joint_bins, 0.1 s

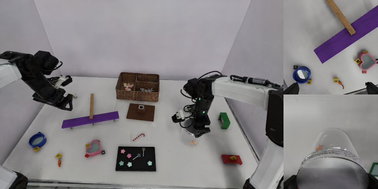R joints 26 103 78 -66 0 -64, 287 -257 100, -2 -1 -100, 100 0 -2, 93. L joints -13 85 82 -72 2 6, 299 325 208, 24 -8 -97, -33 -94 0, 93. Camera -163 -11 691, 75 0 -67, 2 -100 2

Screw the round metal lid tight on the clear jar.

128 128 128 128 128 128 255 128 128 128 128 128 128 255
